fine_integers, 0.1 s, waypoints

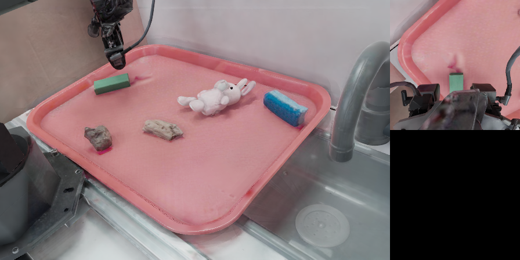R 263 133 71, 2 0 -100, -57 -82 -1, 45. Camera -14 -363 310, 50 61 -62, 67 -72 -16
26269,13272,7104,-29920,9379,-370,4460

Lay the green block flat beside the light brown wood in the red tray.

25801,13493,5929,-30108,9152,-97,4460
